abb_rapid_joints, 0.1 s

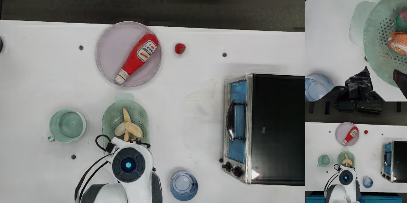R joints -8 -7 15 -157 -3 141 -102, 344 27 149, -14 -5 -99, 92 37 -15, 35. Camera 509 24 1058, 4 -3 -100, 2 -100 3
MoveAbsJ [-8.2,-7.3,15.1,-157.1,-3.0,141.2,-101.7], vmax, fine, tool0;
g_MoveTo 35.1;

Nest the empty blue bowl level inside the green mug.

MoveAbsJ [-10.1,-9.7,12.4,-160.6,-3.7,142.9,-105.7], vmax, fine, tool0;
g_MoveTo 35.4;
